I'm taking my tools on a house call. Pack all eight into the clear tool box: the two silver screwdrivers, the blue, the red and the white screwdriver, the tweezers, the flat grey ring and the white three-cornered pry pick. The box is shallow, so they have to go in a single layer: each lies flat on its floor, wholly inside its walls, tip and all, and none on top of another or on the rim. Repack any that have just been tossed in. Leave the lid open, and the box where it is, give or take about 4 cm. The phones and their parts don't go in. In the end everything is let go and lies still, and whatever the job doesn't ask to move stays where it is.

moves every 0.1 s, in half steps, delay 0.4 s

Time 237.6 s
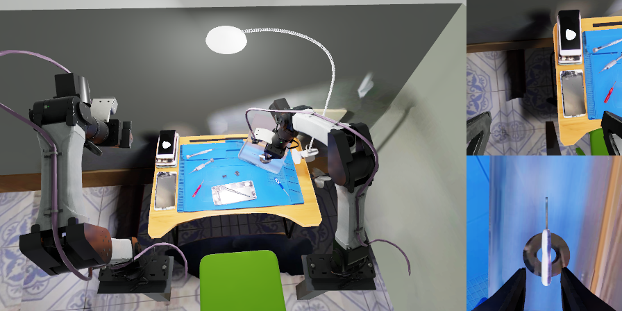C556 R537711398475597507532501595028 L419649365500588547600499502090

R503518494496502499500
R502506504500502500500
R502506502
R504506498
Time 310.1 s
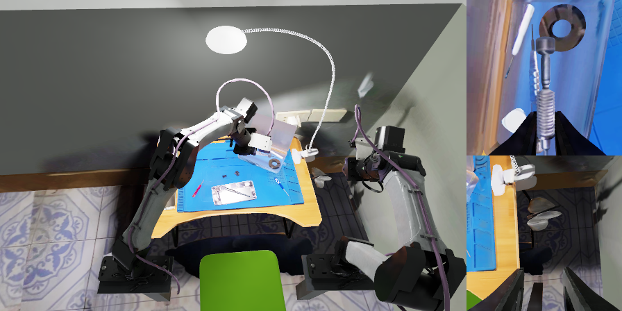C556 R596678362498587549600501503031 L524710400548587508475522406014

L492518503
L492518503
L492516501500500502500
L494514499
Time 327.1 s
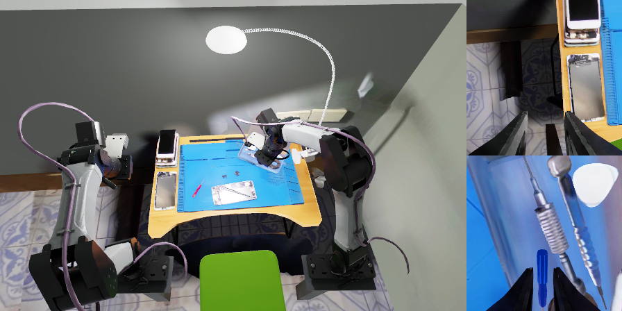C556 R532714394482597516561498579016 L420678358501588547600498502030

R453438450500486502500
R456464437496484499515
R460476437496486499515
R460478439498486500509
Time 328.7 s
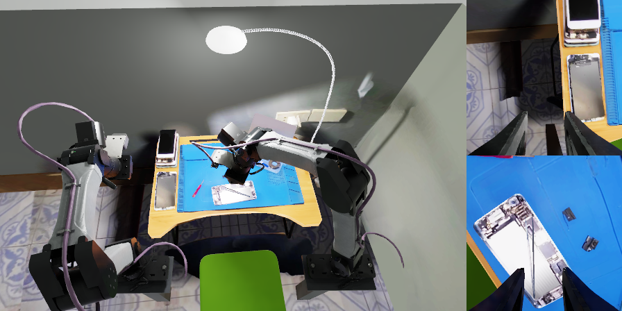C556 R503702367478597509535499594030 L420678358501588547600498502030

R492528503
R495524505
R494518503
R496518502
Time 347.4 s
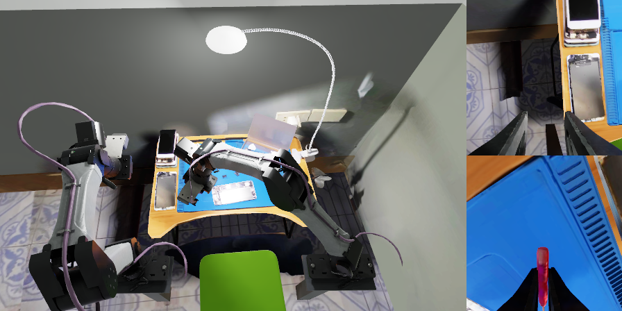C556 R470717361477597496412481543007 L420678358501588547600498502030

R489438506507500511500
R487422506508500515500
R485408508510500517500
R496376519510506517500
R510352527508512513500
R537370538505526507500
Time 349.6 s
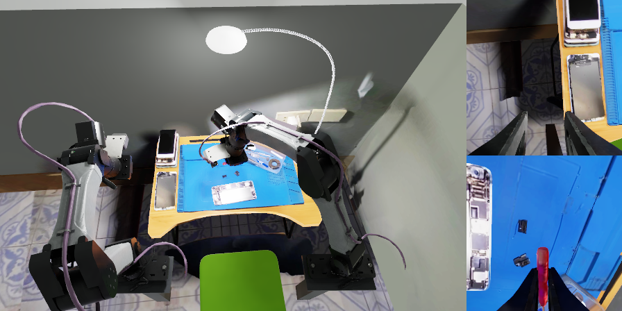C556 R501702385484598511467484593007 L420678358501588547600498502030

R568478556499556504500
R567482554498556502500
R569490552498556502500
R569494552496556502500
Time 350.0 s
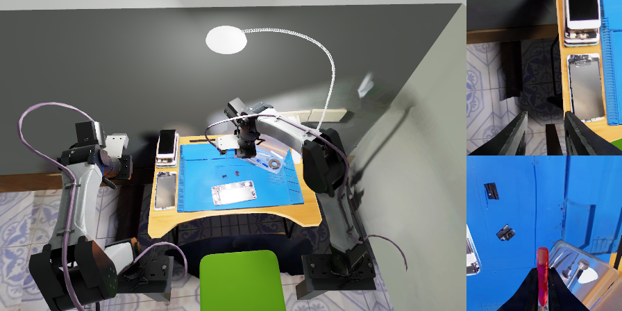C556 R512702393488599513493486599007 L420678358501588547600498502030

R569496550496556502500
R563502554501552504500
R555508553502548504500
R540508543504538503500
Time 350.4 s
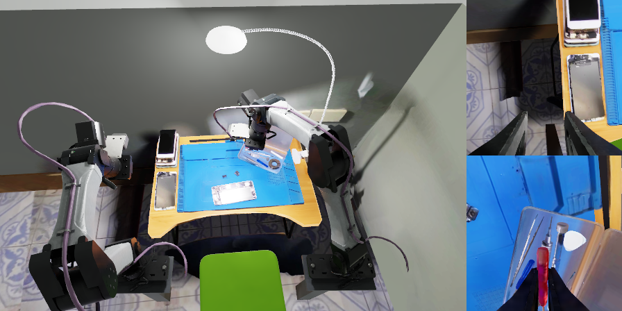C556 R522700401491599514520488597007 L420678358501588547600498502030

R524514531504524503500
R513516521504514503500
R510520513502510504500
R511524507500508502500
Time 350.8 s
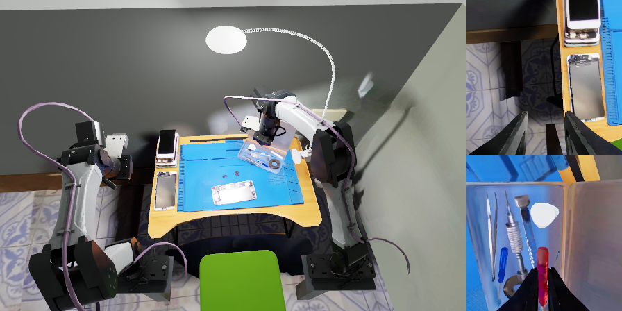C556 R532703407495599514543490590007 L420678358501588547600498502030

R509522505
R509520507
R509514507
R503508506502502502500
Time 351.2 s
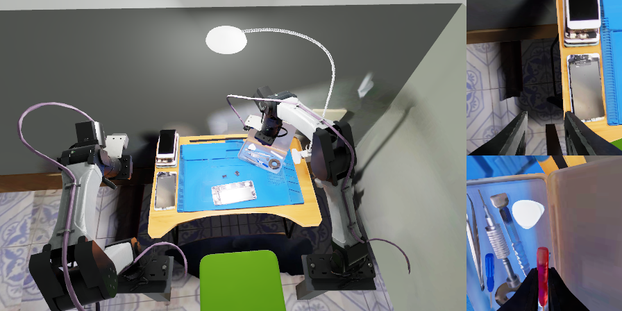C556 R534706409495599514549490586007 L420678358501588547600498502030

R497502504
R495498505
R497498506
R501498506
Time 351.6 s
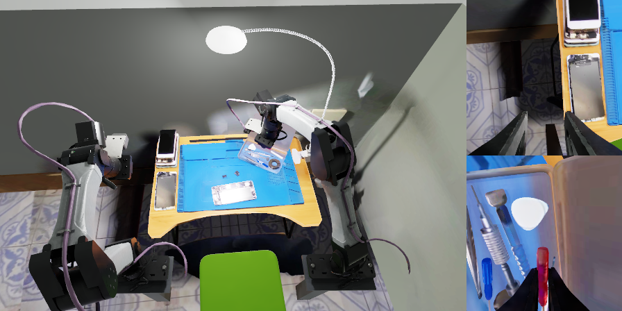C556 R535709408496599514550490586007 L420678358501588547600498502030

R501498506
R501496506
R501496506
R501496506
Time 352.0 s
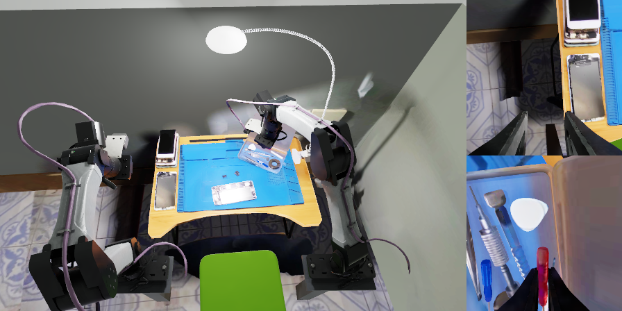C556 R535710408496599514551490586007 L420678358501588547600498502030

R501496506
R501496506
R501496506
R501496504
R502498504
R502498504
R502498504
R502498502
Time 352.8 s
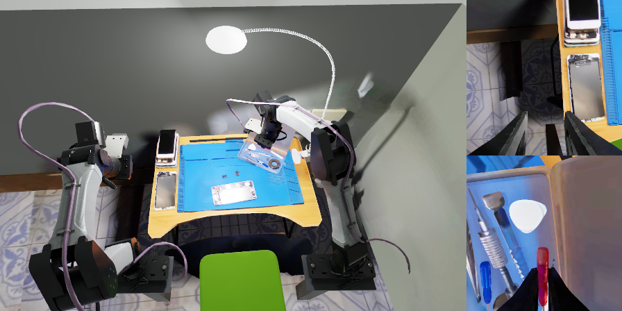C556 R535710409496599514551490585007 L420678358501588547600498502030

R502498502
R502498502
hold
R502498502
R502498502
R502504500
R500510500
R500518498
R500520498
R500518500
R500516502
R500518502
R500520500
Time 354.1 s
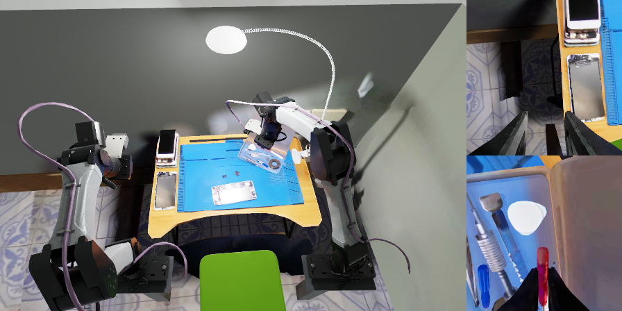C556 R535711409495599515551490585007 L420678358501588547600498502030

R500522498
R500522500
R500518498
R498516496
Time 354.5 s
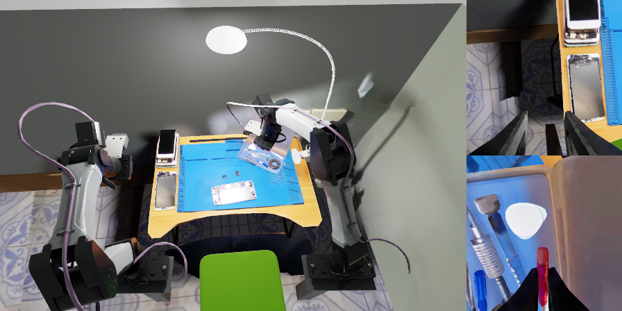C556 R535713409495599515551489585007 L420678358501588547600498502030

R498512496
R498510496
R498508496
R499508496
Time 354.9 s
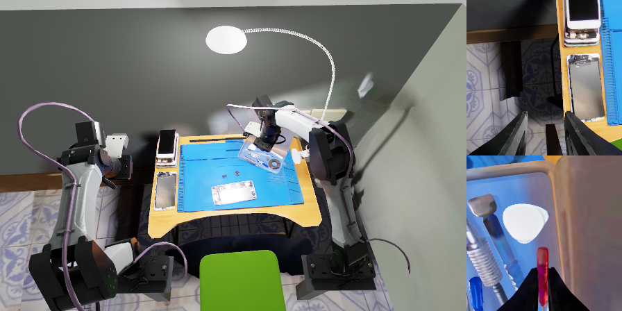C556 R535715409495599515551489585007 L420678358501588547600498502030

R499508496
R499508496
R499508496
R499508496
R499508496
R499506496
R499506496
R498506496
R498506496
R498504496
R498504496
R498504498
R498504498
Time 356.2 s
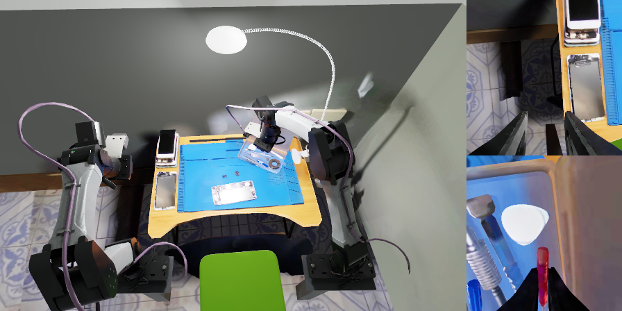C556 R535716409495599515552490585007 L420678358501588547600498502030

R500504498
R498502498
R498502498
R498502498
R498502498
hold
hold
hold
hold
R498502498500500500514
R498502498500500500507
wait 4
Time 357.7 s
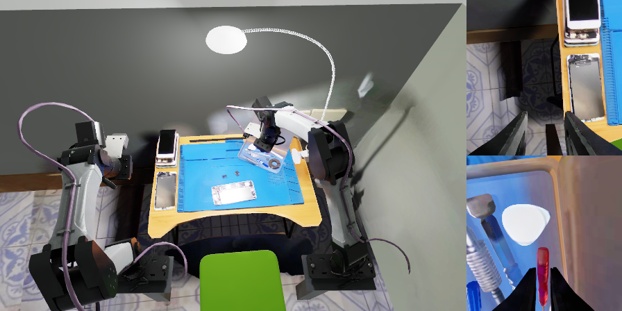C556 R534716409495599515552490585014 L420678358501588547600498502030

hold
R499472506506500503500
R498444512513500506500
R501428508515500506500
R502414502515500508500
R496388501514498512500
R490372497510494515500
R506378483509492519500
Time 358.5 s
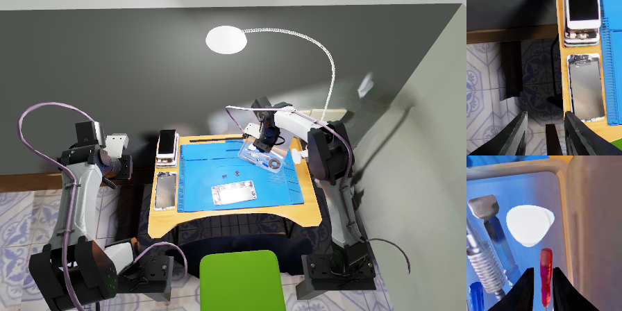C556 R534716408495599515552490585015 L420678358501588547600498502030

R522386469507488525500
R533400445506484533500
R534412437507480537500
R517432459510482531500
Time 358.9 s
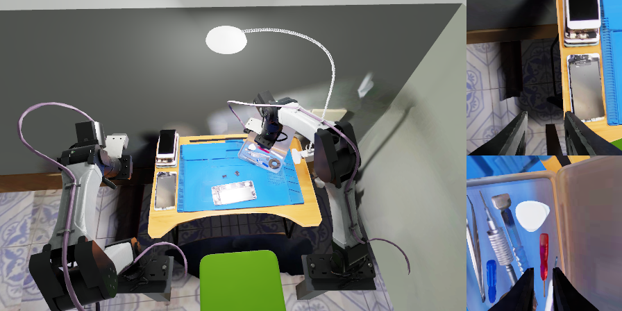C556 R534706408492598518551488585015 L420678358501588547600498502030

R502438467512480531500
R499442474512482531500
R502444467510482531500
R505440473512484529540
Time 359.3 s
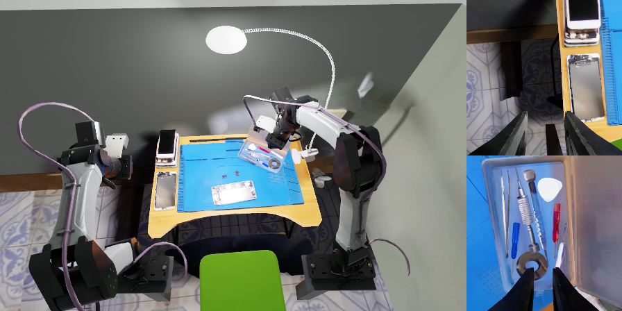C556 R540696399480597517549495587015 L420678358501588547600498502030

R502440482513486526540
R498446482511488523528
R494454487510490519506
R493466495508492513500
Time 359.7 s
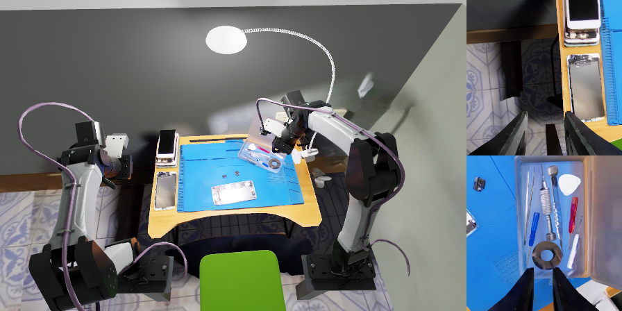C556 R542693393469594515544500590023 L420678358501588547600498502030

R494476499507494507500
R496482501506496503500
R496488501504498501500
R498492502
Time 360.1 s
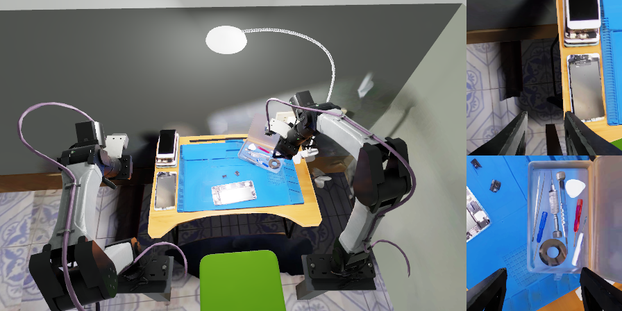C556 R542691390461591515541502591059 L420678358501588547600498502030

R501492504
R501492504
R501490504
R500490502
R500490502
R500490502
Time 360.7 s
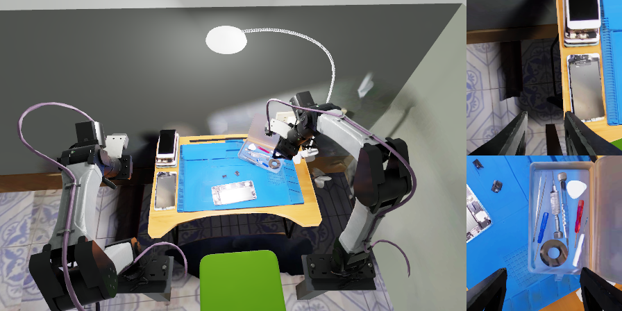C556 R542691390461591515540502591059 L420678358501588547600498502030

R500490502
R500490502
R500490502
R500490502
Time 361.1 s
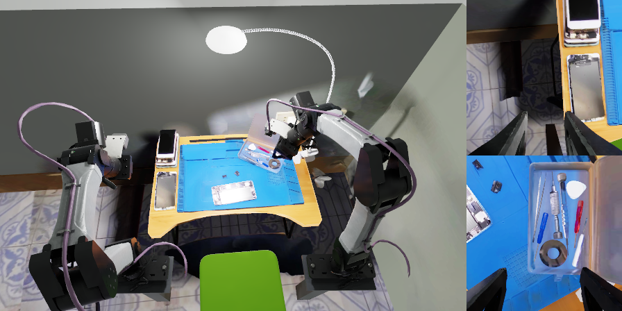C556 R542691390461591515540502591059 L420678358501588547600498502030

R500490502
R500490502
R500492502
R500492502
